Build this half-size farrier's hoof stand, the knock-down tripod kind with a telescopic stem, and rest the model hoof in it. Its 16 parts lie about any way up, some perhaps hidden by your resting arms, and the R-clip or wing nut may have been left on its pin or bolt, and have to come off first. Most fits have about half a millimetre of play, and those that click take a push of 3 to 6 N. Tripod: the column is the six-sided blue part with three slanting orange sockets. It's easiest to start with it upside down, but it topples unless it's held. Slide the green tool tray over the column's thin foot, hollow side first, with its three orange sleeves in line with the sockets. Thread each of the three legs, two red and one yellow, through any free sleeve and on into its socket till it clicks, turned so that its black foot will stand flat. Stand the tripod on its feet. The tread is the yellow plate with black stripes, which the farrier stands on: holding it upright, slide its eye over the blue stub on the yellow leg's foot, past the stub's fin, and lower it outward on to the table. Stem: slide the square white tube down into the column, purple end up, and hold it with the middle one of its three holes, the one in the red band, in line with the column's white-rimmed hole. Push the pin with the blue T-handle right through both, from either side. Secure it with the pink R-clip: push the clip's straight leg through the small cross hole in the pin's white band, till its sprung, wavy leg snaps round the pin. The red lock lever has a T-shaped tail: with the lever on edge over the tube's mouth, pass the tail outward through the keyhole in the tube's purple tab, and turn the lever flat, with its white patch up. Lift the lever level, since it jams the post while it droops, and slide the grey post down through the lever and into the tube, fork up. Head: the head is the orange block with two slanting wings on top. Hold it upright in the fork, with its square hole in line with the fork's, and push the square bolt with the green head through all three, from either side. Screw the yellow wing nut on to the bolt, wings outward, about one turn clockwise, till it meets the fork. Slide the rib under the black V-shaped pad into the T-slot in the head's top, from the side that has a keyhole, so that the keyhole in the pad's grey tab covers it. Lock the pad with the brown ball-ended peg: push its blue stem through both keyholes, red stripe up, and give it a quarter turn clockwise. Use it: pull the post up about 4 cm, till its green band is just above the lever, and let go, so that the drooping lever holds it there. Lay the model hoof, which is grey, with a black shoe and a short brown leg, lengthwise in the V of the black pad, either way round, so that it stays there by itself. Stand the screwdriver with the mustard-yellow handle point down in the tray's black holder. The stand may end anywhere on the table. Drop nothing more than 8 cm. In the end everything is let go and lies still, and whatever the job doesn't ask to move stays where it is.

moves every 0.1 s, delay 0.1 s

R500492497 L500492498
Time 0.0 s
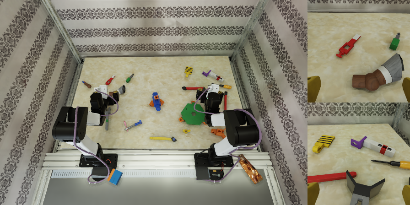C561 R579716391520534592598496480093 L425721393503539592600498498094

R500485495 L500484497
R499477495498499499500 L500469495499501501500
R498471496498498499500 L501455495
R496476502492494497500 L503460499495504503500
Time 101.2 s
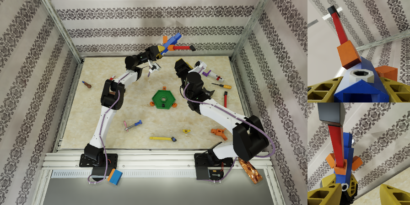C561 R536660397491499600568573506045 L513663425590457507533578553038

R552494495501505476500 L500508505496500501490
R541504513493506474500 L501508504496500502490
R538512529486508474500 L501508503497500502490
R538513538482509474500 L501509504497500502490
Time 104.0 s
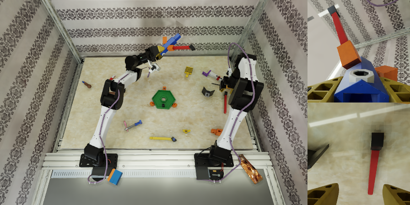C561 R606722392491599487597506478050 L512665427590459510532581549038

R518492499501499492500 L500498499
R516492499501499493500 L500498499
R511495499500500494500 L500498499
R507495499500499495500 L500498499
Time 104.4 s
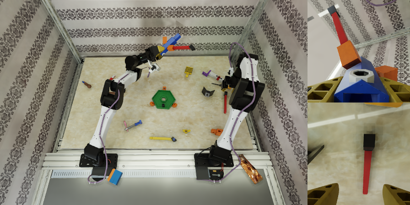C561 R609722392494599488598504479050 L512665427590459510532581549038

R504496500500500497500 L500498499
R501496500 L500498499
R500497500 L500497499
R499498500 L500498499
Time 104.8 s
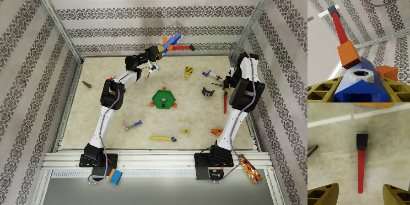C561 R611721392497599488598500480050 L512665427591459509532581549038

R498498500 L500497499
R498498500 L500498499
R499498500 L500498499
L500497499
L500498499
R499499500 L500498499
R499498500 L500498499
L500498499
L500498500
R499505500501500500495
R499512500501500500495
R498524500501499499500
R500531504
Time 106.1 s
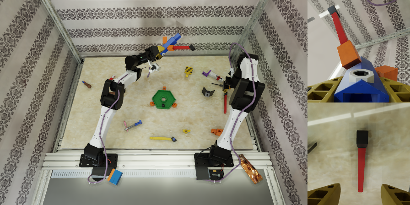C561 R610722390497599486598500480046 L512665427590458509532580550038

R501532507503499498500
R503528510505499497500
R504526510505499497500
R503522509504499497500
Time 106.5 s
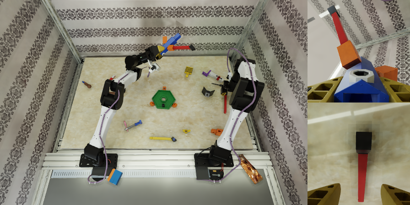C561 R610730389496599485598500480046 L512665427590458509532580550038

R504519509504500498500
R504518507503500498500
R503519505
R503520503
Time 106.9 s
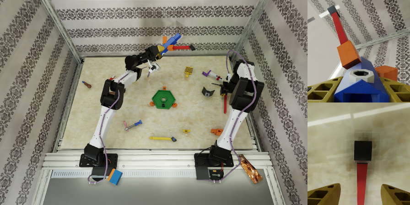C561 R610733390497599487598500480046 L512665426590458509532580550038

R503521503
R503521503
R503519503
R503517503
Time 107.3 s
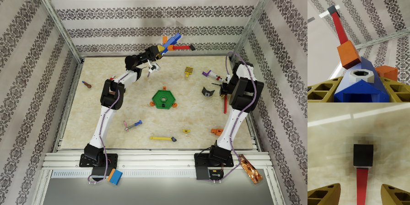C561 R610735390497599487598500480046 L512665426590458509532580550038

R503515503
R502515503
R502514502
R502514502
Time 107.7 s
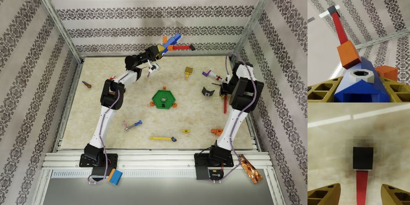C561 R610736390498599488598500480046 L512665426590458509532580550038

R502513501
R502510501
R501509500
R500508499
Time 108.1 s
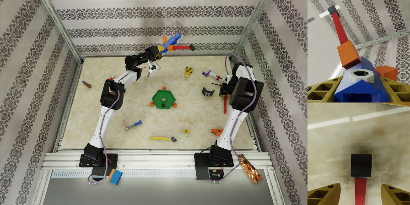C561 R611737391499599490598499480046 L512665426590458509532580550038

R499507498
R499504498
hold
hold
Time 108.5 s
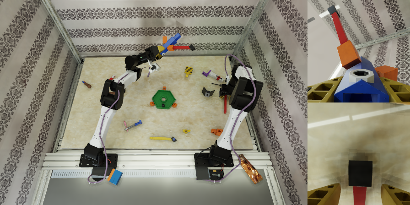C561 R611739391499599488598499480046 L512665426590458509532580550038

hold
R500499499500500500460
R500499499500500500460
R500499499500500500477
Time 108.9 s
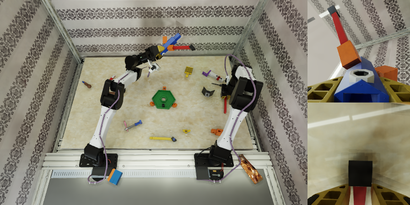C561 R611739391499599488598499480018 L512665426590458509532580550038

R500499500500500500490
R500499500500500500490
R500499500500500500490
R500491500
R500483499
R500476499
R500468499
R500470501
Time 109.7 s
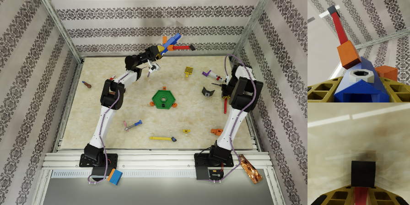C561 R611739390498599487598499480012 L512665426590458509532580550038

R500474501
R499478499
R500480499
R500480501
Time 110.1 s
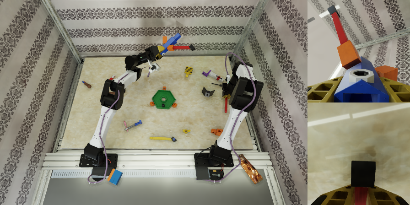C561 R611737390498599487598499480012 L512665426590458509532580550038

R500480501
R500481502
R501485501
R501488501
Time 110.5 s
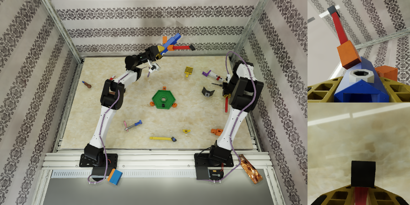C561 R611734390498599486598499480012 L512665426590458509532580550038

R500493501
R500498501
hold
hold
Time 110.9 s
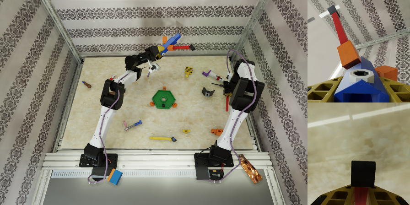C561 R611731390499599488598499480012 L512665426590458509532580550038

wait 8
R500497504503502499490 L501501500497501498490
R500492507505503497490 L502502501494502496490
R498477517512508493490 L504504501487504491490
R497462526519513489490 L506508502480507485490
R493447538528518488490 L506514505471509479490
R489441543533521490490 L510523506465511475490
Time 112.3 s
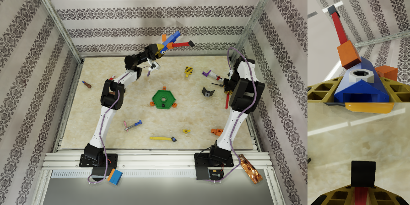C561 R611725394504600497596495473012 L512661427588453510539582543038

R487446548535523496490 L513532507460513473490
R486454551536523501490 L513533507458513472490
R484460556537521507490 L509529507459513471490
R480460559538519512490 L505526508459512470490
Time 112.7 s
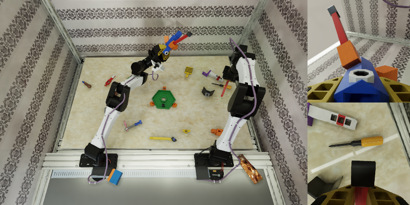C561 R607707406513596526589500455012 L517664427578440519560580510038

R475452561540516516490 L503531509459512470490
R471443561542514519490 L504539510457512471490
R468433557543511521490 L506543510457513472490
R466427554543508523490 L507543509458514472490
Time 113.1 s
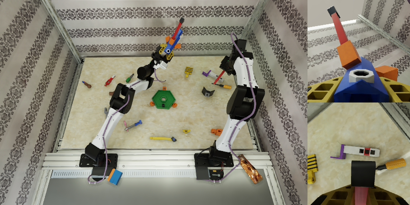C561 R601696419510585551579524444012 L519665429563430535578559477038

R464420549543505524490 L506537507460514471490
R462416544542503525490 L506535506460514471490
R460413537541500526490 L507534506460514472490
R458409531541498527490 L508529505461514472490
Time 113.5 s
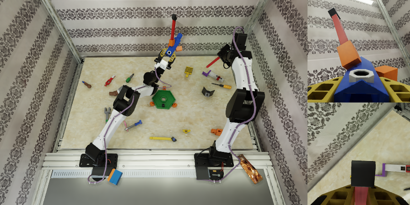C561 R593678430501566576566556450012 L522674431549433556585523452038

R463422523537496524490 L508517502463514471490
R468434517534495522490 L507505498465513470490
R477454512527495516490 L506494495471512471490
R483467510523495511490 L505489494477511473490
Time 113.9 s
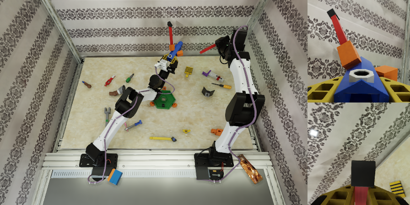C561 R585663435491544589552579466012 L525686434542451577581481444038

R487471508519496507490 L504489493485509479490
R489470506517496504490 L503494492490508485490
R490466505516496502490 L503497491495507491490
R489466504515496502490 L505495489498506494490
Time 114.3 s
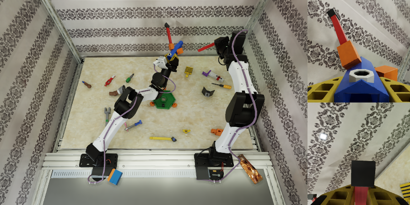C561 R584664437489538592546584470012 L525685435536459584574457448038

R489468503514495501490 L505490488501506495490
R489469503514495501490 L505486487503505495490
R491471503513496501490 L505484486504505496490
R495476503511498500490 L505483487505505496490
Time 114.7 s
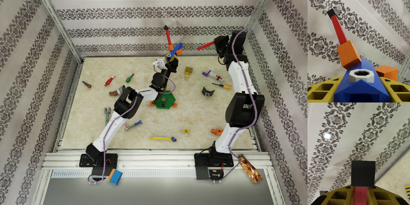C561 R582661436487535593546585475012 L525688435536462585573454449038

R498482504509499500490 L504483489505504496490
R500488504507500499490 L502485492505503497490
R501493504504500499490 L500491495504503498490
R501496502 L500496497503502499490
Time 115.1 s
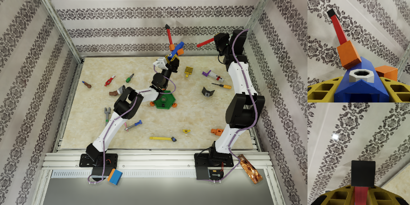C561 R581656437485528595546587482012 L526684432537459584570453446038

R501498502
L500503501
L500505502
L500506502
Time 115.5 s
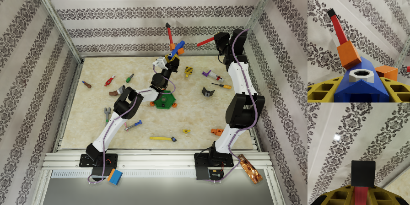C561 R581655437485526595546587483012 L527682431537456582568453444038

L500506502
L500506503
L500506502
L500506502
L501505502
R499501501 L501505502
R498501501499500500490 L501505501
R495501502498500501490 L501505502
R493502502 L500505502
R492505501497500501490 L501505502
